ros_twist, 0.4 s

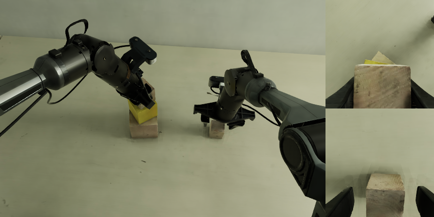R 389 -165 42, 7 5 -100, 0 -100 -5, 71. L 381 54 173, 32 -30 -90, -68 -73 0, 49. Camera -11 -45 702, 55 6 -83, 11 -99 0

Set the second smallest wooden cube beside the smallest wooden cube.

right_twist: {linear: {x: 0.000, y: -0.002, z: 0.006}, angular: {x: -0.01, y: 0.00, z: 0.00}}
right_gripper: {position: 0.072}
left_twist: {linear: {x: 0.003, y: 0.001, z: 0.003}, angular: {x: 0.00, y: -0.02, z: 0.00}}
left_gripper: {position: 0.006}
